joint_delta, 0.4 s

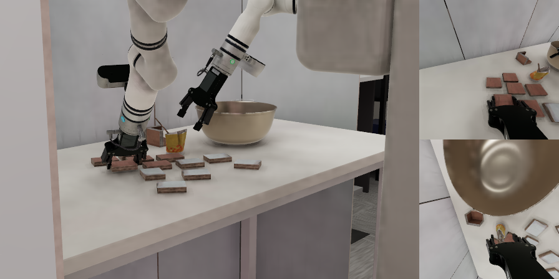R joints 46 115 -102 -60 41 59 119, 466 -45 89, 37 37 -85, -93 9 -37, 62. L joints -30 -96 -32 -64 1 15 112, 459 170 21, 64 -28 -72, -40 -91 0, 56. Camera -524 913 326, 68 -70 -21, -72 -70 0

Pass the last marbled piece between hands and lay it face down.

R500498497500502499502501 L501501500496501502501507
